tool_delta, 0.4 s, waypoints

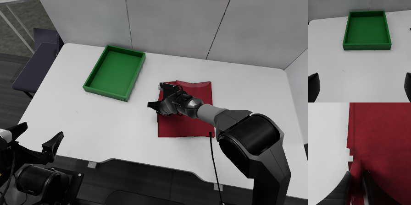R 30 685 338, -21 92 33, 97 25 -8, 12. L -304 447 153, 18 50 85, 97 5 -24, 100. Camera 708, 0 88 48, 100 0 0

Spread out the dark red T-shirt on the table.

R427460478513486473488 L500500500
